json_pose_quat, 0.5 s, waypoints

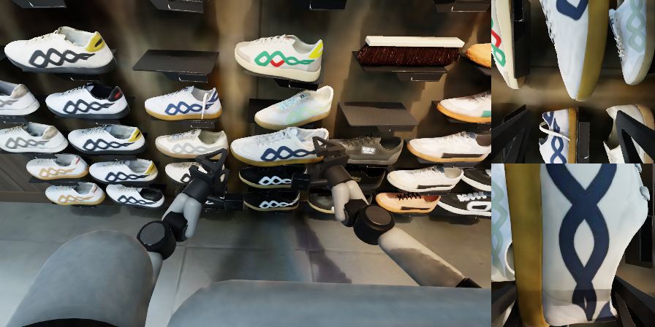R 544 -106 170, 94 35 -1, 1 0 100, 68. L 490 132 168, 88 -47 1, 1 -1 -100, 73. Base. Camera 65 63 622, 68 2 -73, 3 -100 0
{"right": {"position": [0.544, -0.106, 0.170], "rotation": [0.400, 0.407, 0.585, 0.577], "gripper": 0.068}, "left": {"position": [0.490, 0.132, 0.168], "rotation": [0.363, -0.364, 0.602, -0.612], "gripper": 0.073}, "base": [0.000, 0.000, 0.000]}

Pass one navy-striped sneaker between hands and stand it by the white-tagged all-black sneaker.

{"right": {"position": [0.544, -0.107, 0.169], "rotation": [0.399, 0.408, 0.585, 0.576], "gripper": 0.051}, "left": {"rotation": [0.363, -0.364, 0.597, -0.616], "gripper": 0.074}, "base": [0.000, -0.024, 0.000]}
